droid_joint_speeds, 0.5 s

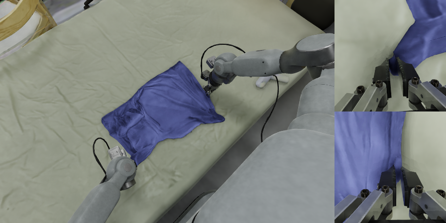R joints -5 24 -71 71 109 -37 13, 413 -494 18, 9 -1 -100, -14 -99 0, 10. L joints 17 -60 60 -92 -108 29 -56, 396 50 16, 19 -7 -98, -30 -95 1, 10. Camera 118 65 1093, 31 -29 -91, -68 -73 0

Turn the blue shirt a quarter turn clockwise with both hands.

[0.07, -0.08, 0.02, 0.11, 0.03, -0.08, 0.07, 1.00, -0.04, 0.04, -0.03, -0.12, -0.09, 0.02, -0.10, 1.00]
